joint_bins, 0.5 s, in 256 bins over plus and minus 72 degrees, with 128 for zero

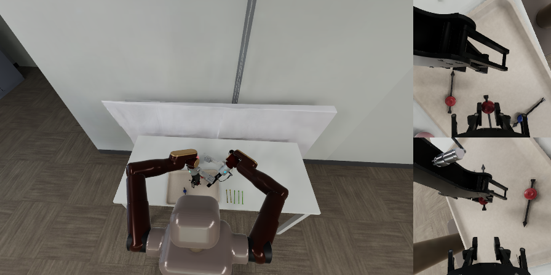R joints 82 29 -98 -69 66 52 55, 412 -30 85, -29 55 -78, 79 -33 -52, 28. L joints -101 20 122 -80 -35 23 -58, 426 56 63, -7 -12 -99, -89 46 1, 21. Camera -118 -35 1232, 63 4 -77, 7 -100 1

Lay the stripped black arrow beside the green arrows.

129 124 124 130 134 126 124 109 128 125 126 128 126 131 128 40
